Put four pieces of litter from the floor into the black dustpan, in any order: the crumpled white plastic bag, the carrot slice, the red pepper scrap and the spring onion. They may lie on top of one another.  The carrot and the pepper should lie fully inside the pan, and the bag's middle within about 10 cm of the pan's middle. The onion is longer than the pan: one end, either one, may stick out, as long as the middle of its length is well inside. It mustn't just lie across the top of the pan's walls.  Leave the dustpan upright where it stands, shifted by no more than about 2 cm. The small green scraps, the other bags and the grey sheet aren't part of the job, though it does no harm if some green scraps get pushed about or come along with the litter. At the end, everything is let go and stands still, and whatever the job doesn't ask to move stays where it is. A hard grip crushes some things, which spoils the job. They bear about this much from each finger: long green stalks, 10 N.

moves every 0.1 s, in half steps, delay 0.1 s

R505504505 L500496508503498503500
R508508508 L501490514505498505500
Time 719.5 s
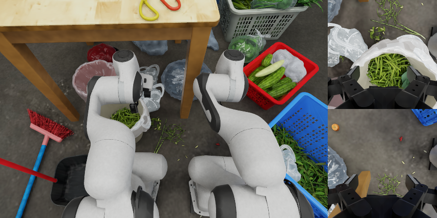C561 R559712373500600499495499400085e553626256 L468708372502600502497502400085e469631251

R522520524500506502500 L504490536514496515500
R535534537499510502500 L507492556520494524500
R549550550499518502500 L512500575527496535500
R557562558497524503500 L516510587530498540500
R559568566498532500500 L524524583527508543500
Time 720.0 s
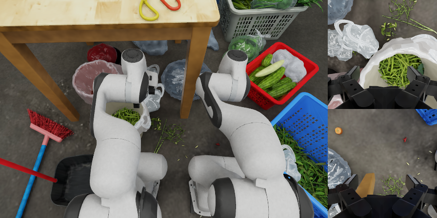C561 R564715377498600501490501401085e553624260 L470705381491599515497514401085e471631252

R558568571498538500500 L531534577521516544500
R556566571498546500500 L536538555510526541500
R554566572500552500500 L540540540500534535500
R551564570500556500500 L541538519492540527500
R547562567500556500500 L542534504485544522500
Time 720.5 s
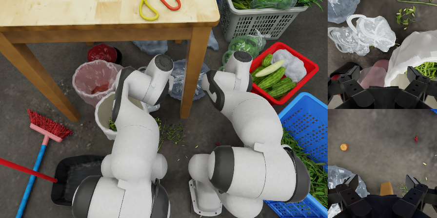C561 R574726388499600504464503407085e553619276 L477709392471592528477522405085e476627259

R542560564502556500477 L545530491479548517460
R537558561502556500477 L545526483475550514460
R532558558504558499480 L543526475472550513460
R530556557504558499489 L540524468470550511460
R527554553504556499500 L539524464467550510460
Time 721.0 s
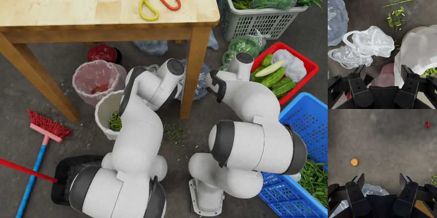C561 R581735398501600508434506425063e556618291 L486713390470592526449508414059e474625262

R528554551504556499500 L538524462466550506460
R528552549504554499500 L540524460466550504460
R528552547504552499500 L540526460466550502463
R525550545504550499500 L541526455465550500472
R525550543506548501500 L541528455465550498481
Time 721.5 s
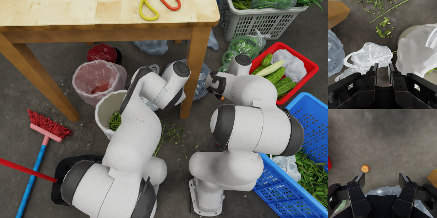C561 R586742406503599511413508452062e558618302 L493717384472594520425492434015e468624264

R522548542506546501500 L538528454465550498490
R522548540506546501500 L536530452467552498500
R519546539506544501500 L536532450467552498500
R519546537506542501500 L533534449466552496500
R517544535506540501500 L530538446469552497499
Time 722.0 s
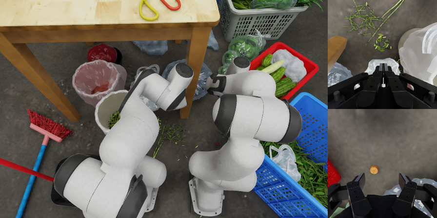C561 R589749412506599515402509480062e561620311 L499721377477597511409483463001e464624267

R518544533504538501500 L526542446469552497499
R518544533504536501500 L524548443469552497499
R518544533507536503500 L520550444471552499499
R519542530507534503500 L512560446472552503499
R519544528506532501500 L504566448474554504499
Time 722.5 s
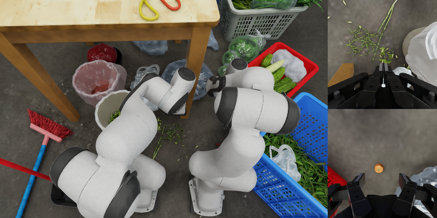C561 R591754417509598518400508504062e563622318 L504727369480598503402480497001e460623270

R519542526504530501500 L491580455480550511499
R514542525504528501500 L479590464486548518499
R512542526504526501500 L464598480493538524499
R510542526506526501500 L456600490499532529499
R510542524504524501500 L452602499505522530499
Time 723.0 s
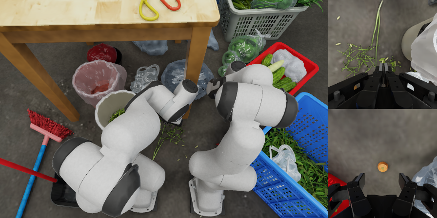C561 R594759420511597520403506522062e565625324 L501740363471596501408472526001e461621276

R510542524504522501500 L450602506509514531499
R509542522504520501500 L448600508511508530499
R509540520504516499500 L457598508510504526499
R508536519502512500500 L466592506509500520499
R508532515502508500500 L476582504508498515499
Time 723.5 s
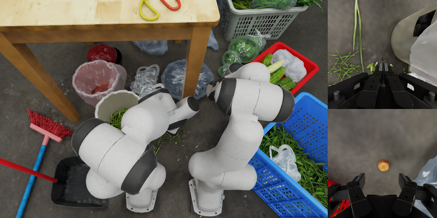C561 R595764423512597521406504534062e566627330 L492755364454588511418454532001e471618287

R506528515 L482572502505498511499
R505524513e487516530 L488560503504498507499
R504522509500504498500e484514528 L493546504503498505499
R502522510 L497538505
R500520510 L501534506
